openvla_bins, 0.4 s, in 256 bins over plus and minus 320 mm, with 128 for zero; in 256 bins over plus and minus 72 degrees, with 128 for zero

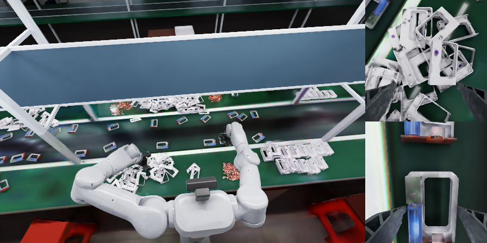R 364 159 1394, -2 41 91, -9 -91 41, 63. L -245 309 1155, 24 48 84, 57 63 -52, 82. Camera 1224, -2 -62 -78

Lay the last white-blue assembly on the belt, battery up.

128 128 128 128 128 128 231 128 128 128 128 128 128 255
